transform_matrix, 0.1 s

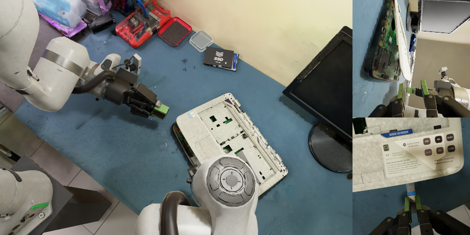R 301 -95 94, -2 2 -100, -39 -92 -1, 12. L 411 119 114, 20 -96 -18, 27 -13 96, 33. Camera 237 -58 803, 26 19 -95, 59 -81 0
right matrix: 0.920 -0.393 -0.016 0.301 -0.392 -0.920 0.017 -0.095 -0.022 -0.009 -1.000 0.094; gripper: 0.012
left matrix: 0.943 0.265 0.203 0.411 0.243 -0.126 -0.962 0.119 -0.229 0.956 -0.183 0.114; gripper: 0.033

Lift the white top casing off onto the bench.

right matrix: 0.919 -0.393 -0.017 0.301 -0.393 -0.920 0.017 -0.095 -0.022 -0.009 -1.000 0.094; gripper: 0.000
left matrix: 0.931 0.263 0.254 0.419 0.290 -0.106 -0.951 0.121 -0.224 0.959 -0.175 0.098
